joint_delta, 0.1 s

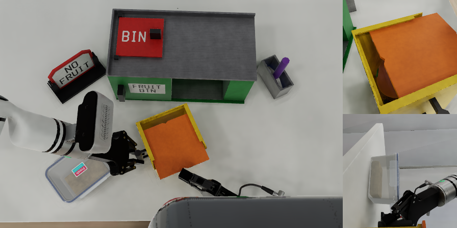R joints 16 112 -18 45 -120 -77 -105, 207 15 117, 51 86 -1, 0 2 100, 12. L joints -64 -79 27 -75 -41 -31 157, 258 113 50, -2 -62 -79, -100 3 1, 14. Camera 101 44 791, 32 -1 -95, -2 -100 0

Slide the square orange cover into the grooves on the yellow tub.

R518505510491508510514499 L500500500500500500500486
